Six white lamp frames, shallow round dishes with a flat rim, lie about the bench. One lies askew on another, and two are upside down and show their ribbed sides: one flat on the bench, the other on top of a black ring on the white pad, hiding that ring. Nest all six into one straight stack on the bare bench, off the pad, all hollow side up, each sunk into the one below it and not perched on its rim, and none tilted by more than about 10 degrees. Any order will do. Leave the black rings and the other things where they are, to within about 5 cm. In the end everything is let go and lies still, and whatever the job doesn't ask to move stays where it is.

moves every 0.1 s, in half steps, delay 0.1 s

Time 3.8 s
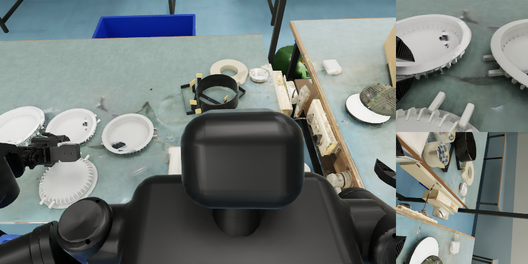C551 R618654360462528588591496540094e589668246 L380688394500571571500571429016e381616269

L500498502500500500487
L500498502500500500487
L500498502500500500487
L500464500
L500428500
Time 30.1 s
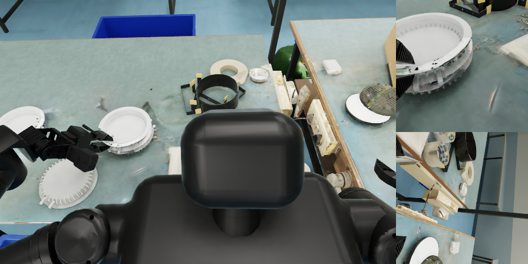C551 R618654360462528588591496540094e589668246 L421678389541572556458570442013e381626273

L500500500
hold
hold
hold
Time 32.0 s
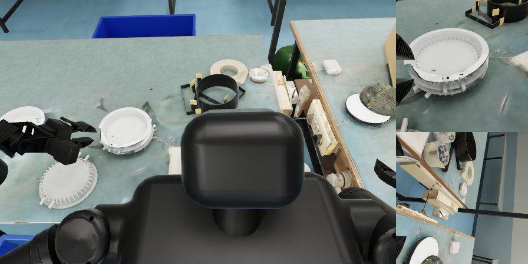C551 R618654360462528588591496540094e589668246 L407666388534571561466570438025e383628269

L246546542500426498500e498510514
L234550514500424500500e498510514
L254550487500432502500e498510514
L300542469500446502500e498508512
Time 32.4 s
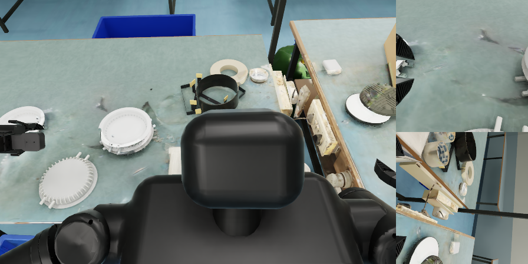C551 R618654360462528588591496540094e589668246 L357675395501570571501571430025e383630271

L375526473500466502500e499504508
L449512487498486502500e499502504
L490502501
L500500502
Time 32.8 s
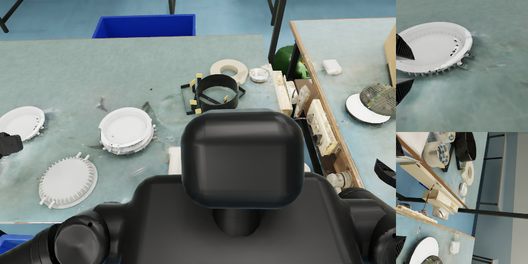C551 R618654360462528588591496540094e589668246 L336679390486570570515571431025e383631272

hold
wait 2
L497512508
L494520515
L493522519
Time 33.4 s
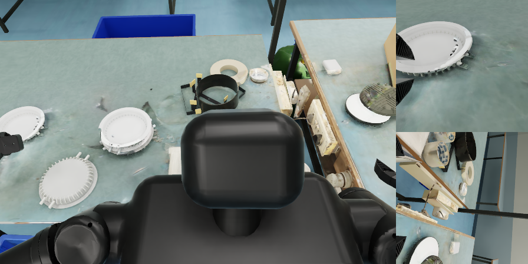C551 R618654360462528588591496540094e589668246 L336680391486571569515571431025e382631273

L496514514
L496514514
L494518517
L496514514
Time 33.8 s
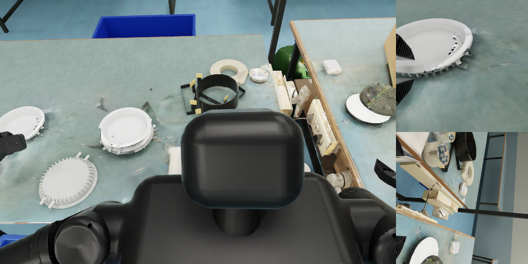C551 R618654360462528588591496540094e589668246 L334684395486571569515571431025e381629277

L496512512
L496514516
L496516516
L496518516
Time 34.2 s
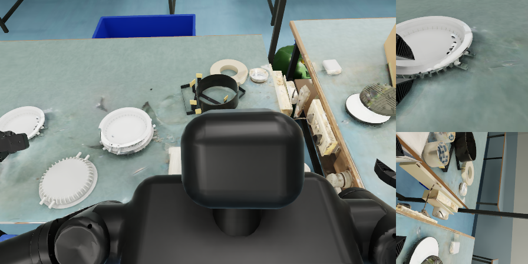C551 R618654360462528588591496540094e589668246 L334687397486571569514571431025e380628280

L497510510500498500475
L497504504500500500475
L500500500500500500482
L500500500500500500489
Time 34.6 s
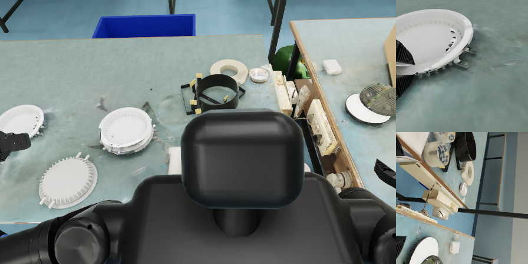C551 R618654360462528588591496540094e589668246 L333688399485571569515571431012e380627283

L500500500500500500489
L500500500502500500489
L500454500
L500408500
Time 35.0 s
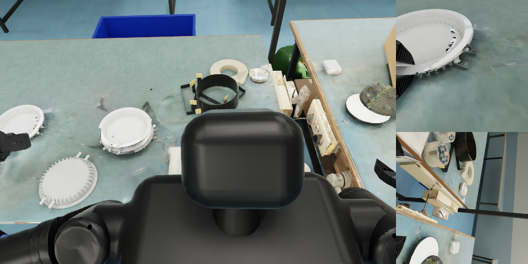C551 R618654360462528588591496540094e589668246 L333688398485571568515570430011e380627282

L499372510
L501370510
L499374508
L499374506
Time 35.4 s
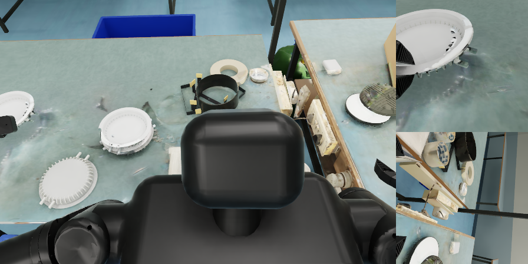C551 R618654360462528588591496540094e589668246 L333667398486572568515570430011e380626281

L499372508
L501370510
L501418508
L499466506
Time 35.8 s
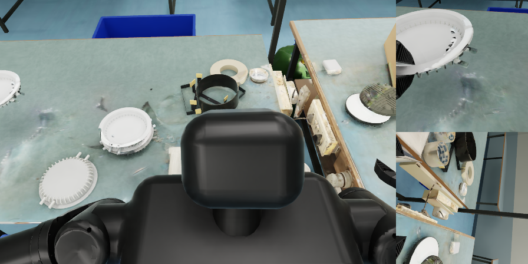C551 R618654360462528588591496540094e589668246 L333645399485571569515570430011e379623283

hold
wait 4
L518502504500504502490e500500500
L564518517497520504490e501502494
L632540526495538507490e502506488
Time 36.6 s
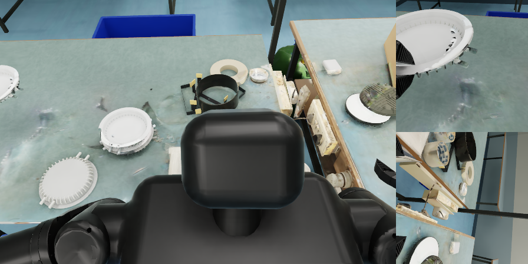C551 R618654360462528588591496540094e589668246 L336643400487570570512571431011e379623283

L691566522491554509490e502508482
L736582504491566507490e505508478
L758588477490570501490e505508476
L756584446490568497490e506508475
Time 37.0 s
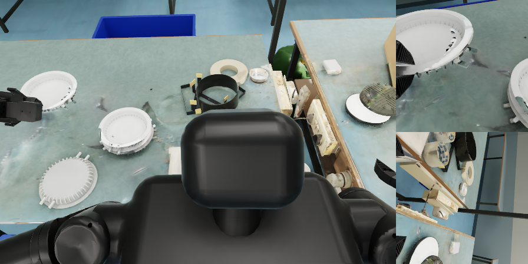C551 R618654360462528588591496540094e589668246 L376654403510573567481568429011e380624280

L734570427491562493490e505506476
L684552424493548493490e505502480
L614530447495530495490e502502486
L546514474496512497490e501502494
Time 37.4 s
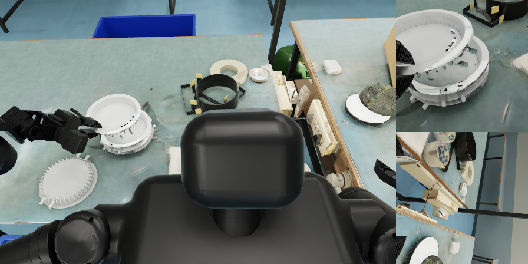C551 R618654360462528588591496540094e589668246 L417666391537575555457566438011e380625276

L509506491
L503502496
L503502496
L502502498
hold
hold
L500502498
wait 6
L500506498
L500508498
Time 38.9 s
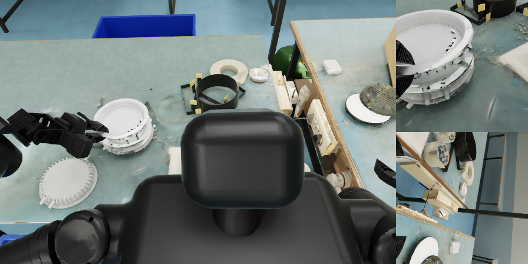C551 R618654360462528588591496540094e589668246 L421667389539575553456566439011e381625276

L498508500
L498508500
L498508500
L500508500
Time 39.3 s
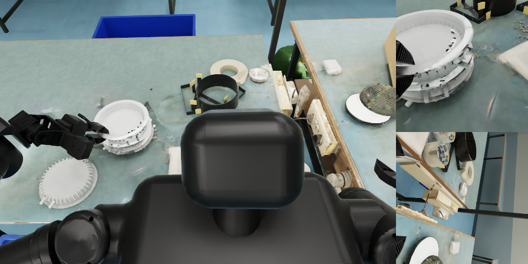C551 R618654360462528588591496540094e589668246 L421669389539575553456566439011e381625275

L498508500
L498508500502500498490
L498506500
L498508500
